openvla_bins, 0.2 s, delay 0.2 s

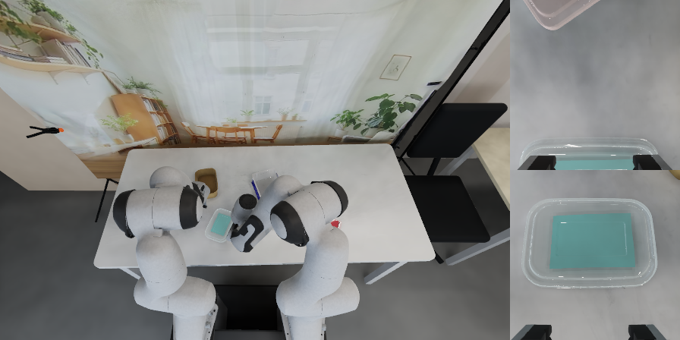R -86 254 1246, -21 48 85, 37 -77 52, 48. L -258 201 1291, 25 62 75, 35 -78 52, 47. Camera 1255, -1 -57 -82

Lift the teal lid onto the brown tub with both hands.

128 128 128 128 128 128 164 128 128 128 128 128 128 157
